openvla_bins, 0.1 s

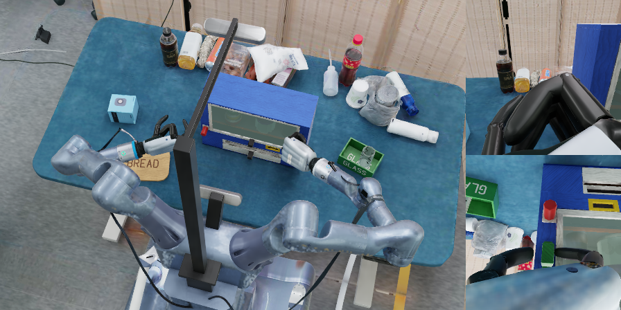R 210 -24 1859, 25 -23 94, -95 -22 20, 25, tips -2 95 116, -15 118 145, -20 78 90, -37 80 83, -54 81 72. L -182 -111 1908, 29 -79 54, 96 26 -14, 49, tips 1 90 129, 19 129 152, 19 79 82, 36 83 73, 54 83 67. Camera 1787, 0 -49 -87

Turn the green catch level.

127 128 128 128 128 128 24 129 129 123 128 125 127 128 128 128 128 128 128 128 128 128 128 128 128 128 128 128 135 128 128 128 128 128 128 128 128 128 128 128 128 128 128 128
